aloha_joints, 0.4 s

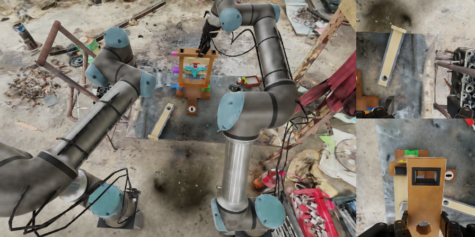R joints 95 -55 43 -79 -75 276, 712 -34 337, 0 26 -97, -100 0 0, 49. L joints 67 -100 105 -106 -86 -24, 488 270 303, 20 0 -98, -3 100 -1, 82. Camera -135 47 1015, 54 1 -84, 6 -100 2
[1.178, -1.741, 1.838, -1.855, -1.498, -0.411, 0.94, 1.664, -0.956, 0.743, -1.384, -1.311, 4.814, 0.55]

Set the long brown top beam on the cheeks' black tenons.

[1.178, -1.741, 1.838, -1.855, -1.498, -0.411, 0.94, 1.661, -0.888, 0.632, -1.348, -1.312, 4.818, 0.09]
